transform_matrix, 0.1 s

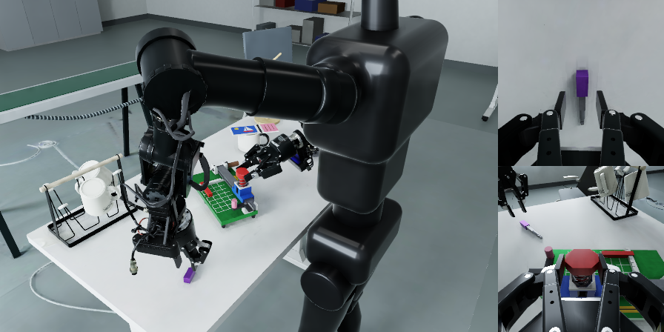R 302 57 117, 42 83 -37, 89 -45 2, 46. L 234 371 58, 8 -20 -98, 93 37 0, 37. Camera -257 801 704, 50 -69 -52, -81 -59 0
right matrix: 0.154 0.893 0.423 0.302 0.337 -0.450 0.827 0.057 0.929 0.015 -0.370 0.117; gripper: 0.046
left matrix: -0.360 0.929 0.083 0.234 0.908 0.369 -0.197 0.371 -0.214 0.005 -0.977 0.058; gripper: 0.037

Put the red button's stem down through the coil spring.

right matrix: 0.155 0.893 0.423 0.302 0.337 -0.450 0.827 0.058 0.929 0.015 -0.370 0.117; gripper: 0.054
left matrix: -0.361 0.929 0.084 0.234 0.908 0.370 -0.196 0.371 -0.213 0.005 -0.977 0.058; gripper: 0.036
